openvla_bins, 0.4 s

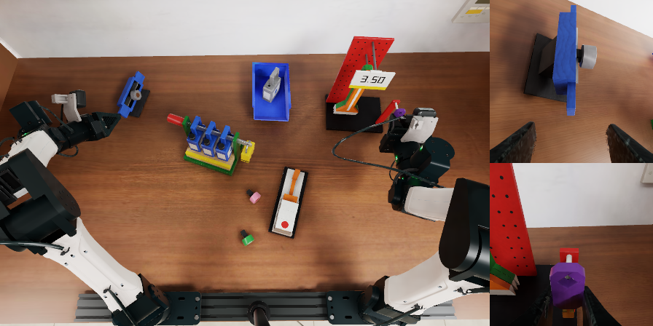R 393 -114 760, 8 -82 56, 100 6 -5, 21. L -378 -126 828, 48 -47 74, 84 0 -55, 54. Camera 790, -1 -37 -93

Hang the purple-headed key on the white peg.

128 128 128 128 128 128 21 128 128 128 128 128 128 146
